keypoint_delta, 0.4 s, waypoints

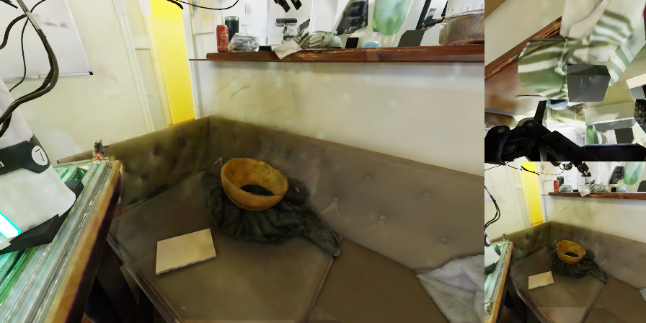R 194 -146 905, 69 70 21, -23 -7 97, 88. Camera 609, -1 48 88, 100 2 0

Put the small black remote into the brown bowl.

R526550528515472484525494477
